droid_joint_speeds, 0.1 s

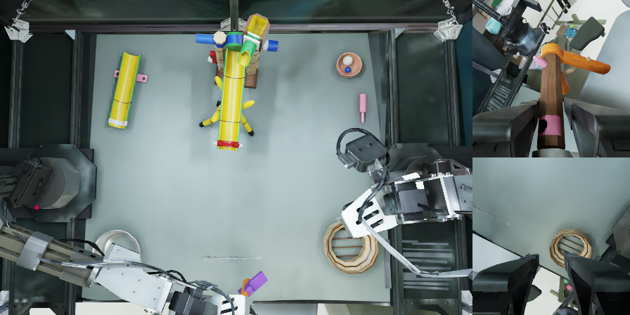R joints 4 -27 20 9 88 71, -57 -227 263, -16 13 -98, 41 -90 -18, 27. L joints -26 9 7 -25 18 70, -273 -37 235, -50 -69 -53, -40 73 -56, 22. Camera 3 -2 854, 7 0 -100, 0 -100 0

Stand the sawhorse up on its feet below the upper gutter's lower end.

[0.00, 0.00, 0.00, 0.00, 0.00, 0.00, 0.54, 0.01, 0.00, 0.46, -0.01, -0.71, -0.27, 1.00]
